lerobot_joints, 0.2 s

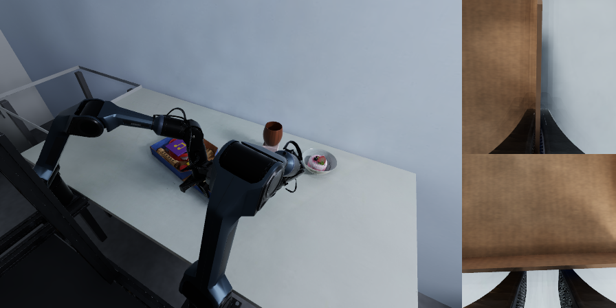R joints -7 110 -61 32 50 -101, 342 -250 38, 9 40 -91, 96 -28 -2, 23. L joints -52 132 -105 -16 63 59, 265 -108 41, -11 -26 -96, -97 23 5, 3. Camera -109 -429 657, 63 39 -67, 52 -85 0
{"right_j1.pos": -7.2, "right_j2.pos": 109.6, "right_j3.pos": -61.1, "right_j4.pos": 31.6, "right_j5.pos": 50.1, "right_j6.pos": -101.0, "right_grip.pos": 23, "left_j1.pos": -52.0, "left_j2.pos": 132.2, "left_j3.pos": -104.9, "left_j4.pos": -16.0, "left_j5.pos": 62.9, "left_j6.pos": 59.2, "left_grip.pos": 3}

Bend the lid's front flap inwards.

{"right_j1.pos": -6.6, "right_j2.pos": 109.8, "right_j3.pos": -61.6, "right_j4.pos": 32.2, "right_j5.pos": 50.6, "right_j6.pos": -101.3, "right_grip.pos": 24, "left_j1.pos": -52.1, "left_j2.pos": 132.4, "left_j3.pos": -105.0, "left_j4.pos": -16.0, "left_j5.pos": 63.2, "left_j6.pos": 59.1, "left_grip.pos": 0}
